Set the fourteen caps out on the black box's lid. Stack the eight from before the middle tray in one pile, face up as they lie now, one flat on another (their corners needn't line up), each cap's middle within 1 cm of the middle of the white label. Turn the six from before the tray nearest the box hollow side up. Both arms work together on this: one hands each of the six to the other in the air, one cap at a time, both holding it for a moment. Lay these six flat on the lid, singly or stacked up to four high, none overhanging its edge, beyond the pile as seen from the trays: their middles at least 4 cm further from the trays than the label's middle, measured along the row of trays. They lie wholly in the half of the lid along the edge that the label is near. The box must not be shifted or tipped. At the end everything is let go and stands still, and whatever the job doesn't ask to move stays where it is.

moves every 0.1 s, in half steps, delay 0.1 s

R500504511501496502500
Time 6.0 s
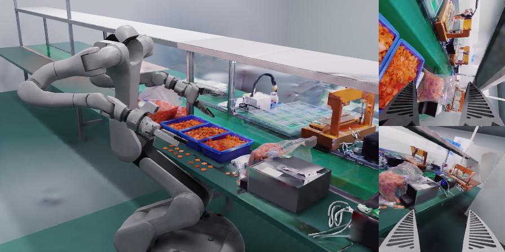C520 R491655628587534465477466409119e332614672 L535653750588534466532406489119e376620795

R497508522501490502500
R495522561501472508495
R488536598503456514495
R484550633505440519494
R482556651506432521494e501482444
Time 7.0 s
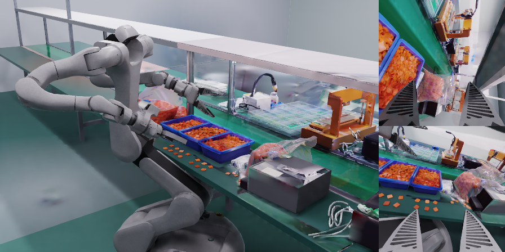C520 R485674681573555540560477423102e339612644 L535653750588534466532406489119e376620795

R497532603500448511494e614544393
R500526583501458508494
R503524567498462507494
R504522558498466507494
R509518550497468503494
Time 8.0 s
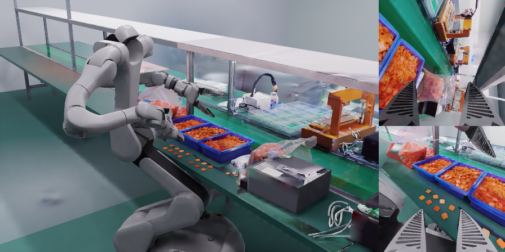C520 R478691726515562577599497483079e390636620 L535653750588534466532406489119e376620795

R528526564501470502494
R526532548503480501494
R525532534502488499494
R512526517499494498494
R507514508499498498494
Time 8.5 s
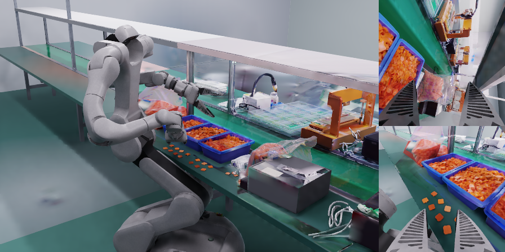C520 R481699737501562579600500499068e406646628 L535653750588534466532406489119e376620795

R503506501500500500494
R502502499500500500494
R502500499501500497494
R503500501501500497494
R502502499500500500494
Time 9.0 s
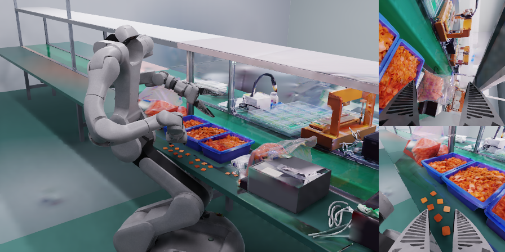C520 R481700737501561579600499499057e407647629 L535653750588534466532406489119e376620795

R502500499500500500494
R500500500500500500494
R500500500500500500494
R500500500500500500494
R500500500500500500494
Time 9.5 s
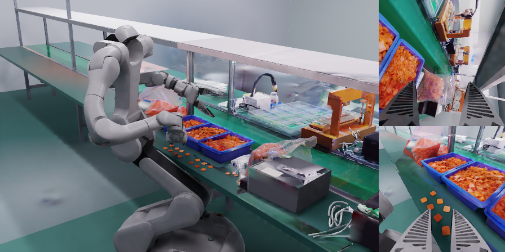C520 R482700737501561579600499499046e407647629 L535653750588534466532406489119e376620795

R500500500500500500494
R500500500500500500494
R500500500500500500494
R500500500500500500494
hold
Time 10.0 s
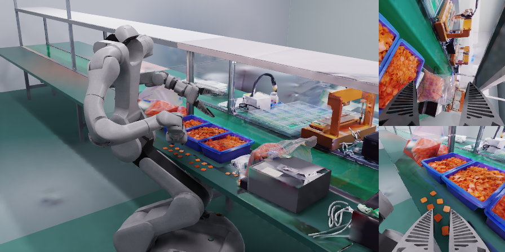C520 R482700737501561579600499499034e407647629 L535653750588534466532406489119e376620795

hold
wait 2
R500488494
R500476487
R497446474
R497422461
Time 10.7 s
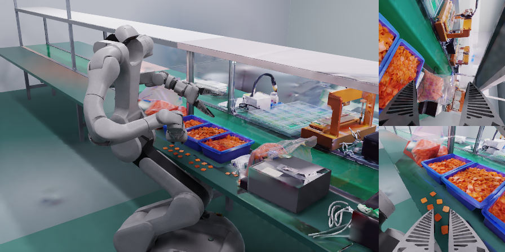C520 R482696735502561579600499499033e407646627 L535653750588534466532406489119e376620795

R499438467
R497462480e512472468
R497482491e509480478
R502496493
hold
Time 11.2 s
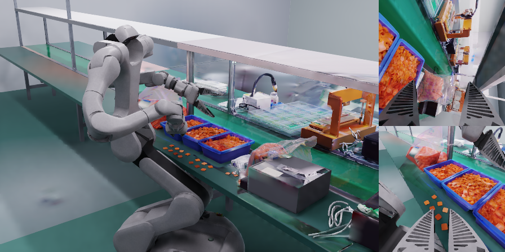C520 R482685729502562579600499499033e408641621 L535653750588534466532406489119e376620795

hold
R497498503
R497498503
hold
hold
hold
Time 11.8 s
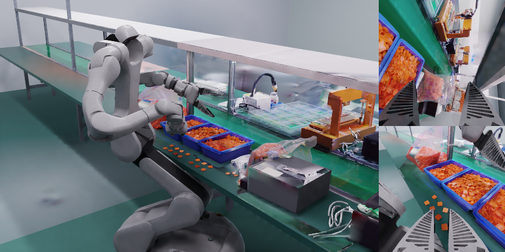C520 R482685729501561579600499499033e408641621 L535653750588534466532406489119e376620795

hold
R501510502
R501518502
R507550508499496498500
R509578514499492498500
R512592517500490500500
R517596517499492498500e525522529
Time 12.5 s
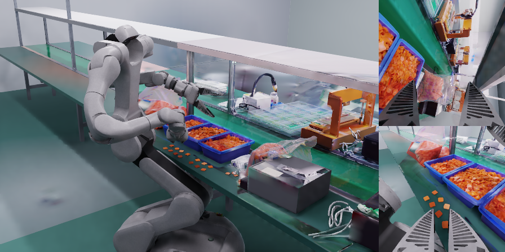C520 R482700732497562579600500503033e409644624 L535653750588534466532406489119e376620795

R516574514e520514520
R519550506
R512530504
R508516504
R504506501
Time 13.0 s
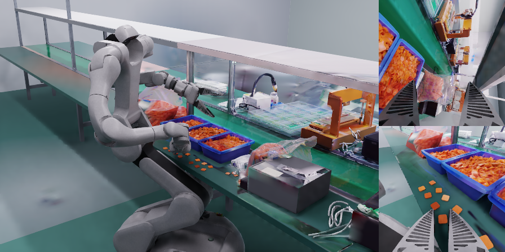C520 R484712734496562579600500505033e412647628 L535653750588534466532406489119e376620795

hold
hold
hold
hold
hold
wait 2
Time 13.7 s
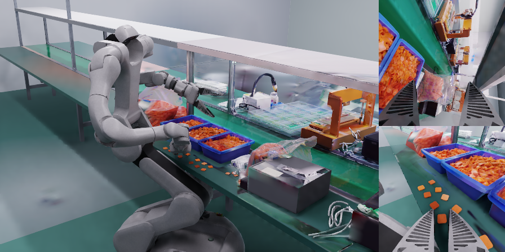C520 R484712734497562578600499505033e413647629 L535653750588534466532406489119e376620795

R501504502500496500500
R503510501500494500500
R502510499
R500508500
R496506501
R496502501e507492489
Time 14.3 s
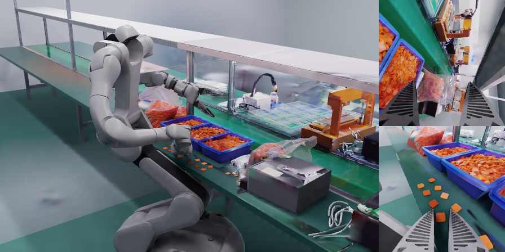C520 R485714734495562578600499507033e414647630 L535653750588534466532406489119e376620795

R497502499e509490488
R501502496
R501502496
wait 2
R499504498
R499504498
R499504498
R499504498
R499504498e505494492
R499504498e505494492
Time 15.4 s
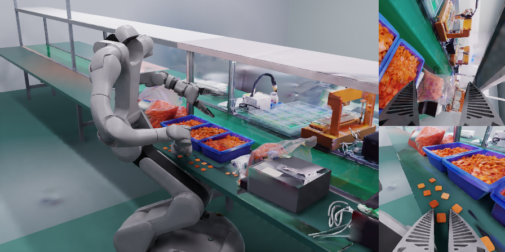C520 R485714734495562579600499508033e415646628 L535653750588534466532406489119e376620795

R501504497
R499504498
R499504498
R499504498
R499504498
R499504498
R499504498
R499504498
R499504498
R499504498
R499504498
R499504498
R499500498
R499496498
R499498498
R500500500
